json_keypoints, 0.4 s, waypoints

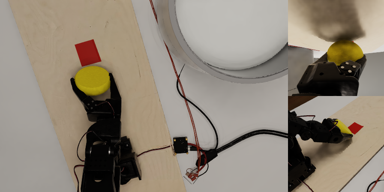R 192 -49 35, 78 -22 -59, 33 94 8, 67. Camera 252 -160 680, -18 6 -98, -28 -96 -1
{"arm": {"points": [98.6, -22.4, 105.8, 177.4, -89.7, 31.1, 205.9, -7.5, 38.2]}}

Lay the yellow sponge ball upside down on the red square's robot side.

{"arm": {"points": [98.2, -22.8, 101.7, 179.2, -85.7, 28.7, 203.0, -13.4, 32.6]}}
